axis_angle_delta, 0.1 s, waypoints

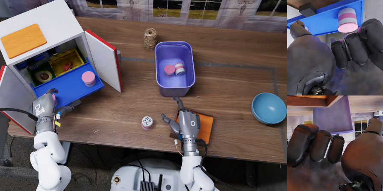R 471 -8 112, 65 50 -57, -76 49 -43, 75, tips -67 -120 237, -65 -208 236, -22 -139 132, -6 -145 127, 10 -152 120. L 413 416 212, 45 -15 -88, 54 83 14, 75, tips -62 127 223, -63 215 222, -24 151 121, -4 154 117, 18 153 117. Camera 25 59 1118, 44 5 -90, 11 -99 0

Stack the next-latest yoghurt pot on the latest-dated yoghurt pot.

right position: 0.0 0.0 0.0; rotation: -0.33 0.59 0.74 0.7; gripper: 7.7; thumb: 0.0 0.0 0.0; index: 0.0 0.1 0.0; ring: 0.0 0.0 0.0
left position: -0.3 3.7 0.3; rotation: -0.33 -0.15 0.93 4.4; gripper: 7.7; thumb: 0.0 0.0 0.0; index: 0.0 0.0 0.0
